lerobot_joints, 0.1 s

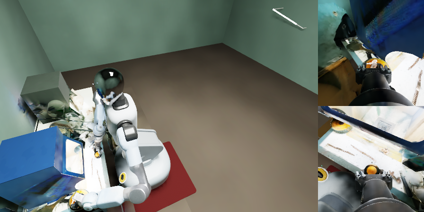R joints -24 40 -56 122 94 -33 60, 293 -82 27, 30 17 -94, 49 -87 0, 71. L joints 56 -37 -2 -92 -37 23 19, 497 250 39, 57 -44 -69, -61 -79 0, 54. Camera 41 835 1366, -28 -68 -68, -93 38 0
{"right_j1.pos": -24.4, "right_j2.pos": 40.4, "right_j3.pos": -55.6, "right_j4.pos": 122.2, "right_j5.pos": 94.3, "right_j6.pos": -32.5, "right_j7.pos": 59.9, "right_grip.pos": 68, "left_j1.pos": 56.0, "left_j2.pos": -36.7, "left_j3.pos": -2.1, "left_j4.pos": -92.0, "left_j5.pos": -36.7, "left_j6.pos": 22.7, "left_j7.pos": 19.0, "left_grip.pos": 52}

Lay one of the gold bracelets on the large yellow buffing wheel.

{"right_j1.pos": -22.0, "right_j2.pos": 40.8, "right_j3.pos": -58.8, "right_j4.pos": 121.4, "right_j5.pos": 94.6, "right_j6.pos": -30.9, "right_j7.pos": 59.5, "right_grip.pos": 28, "left_j1.pos": 55.5, "left_j2.pos": -37.2, "left_j3.pos": -1.7, "left_j4.pos": -91.0, "left_j5.pos": -36.2, "left_j6.pos": 22.1, "left_j7.pos": 19.4, "left_grip.pos": 12}
